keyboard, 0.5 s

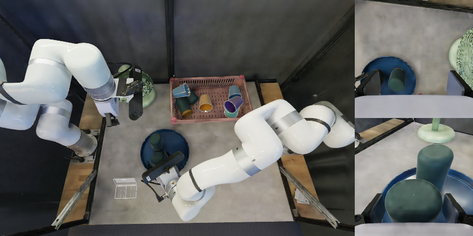R -98 792 172, -47 50 73, 84 0 55, 81. L -235 555 292, -11 99 7, -11 -8 99, 89. Camera 883, -1 90 43, 100 1 0

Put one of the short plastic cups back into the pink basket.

R> d20 r47 s16 x1
